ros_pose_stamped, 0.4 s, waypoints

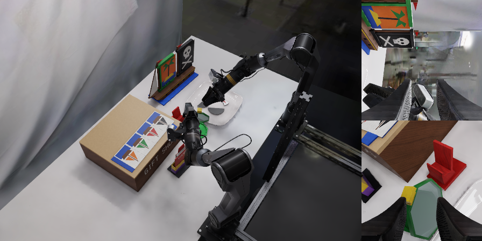R 332 -94 138, 40 69 -60, 63 -68 -37, 30. L 318 63 250, 67 -75 0, 1 0 100, 26. Camera -109 693 1158, 36 -49 -79, -81 -59 0
right_pose: {position: {x: 0.3322, y: -0.0940, z: 0.1381}, orientation: {x: -0.859, y: -0.248, z: -0.324, w: 0.311}}
right_gripper: {position: 0.0296}
left_pose: {position: {x: 0.3179, y: 0.0635, z: 0.2499}, orientation: {x: 0.660, y: 0.255, z: 0.250, w: 0.661}}
left_gripper: {position: 0.0263}

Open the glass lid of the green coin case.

right_pose: {position: {x: 0.3132, y: -0.1405, z: 0.0962}, orientation: {x: -0.877, y: -0.234, z: -0.375, w: 0.191}}
right_gripper: {position: 0.0295}
left_pose: {position: {x: 0.3187, y: 0.0509, z: 0.2425}, orientation: {x: 0.717, y: 0.142, z: 0.308, w: 0.608}}
left_gripper: {position: 0.0267}
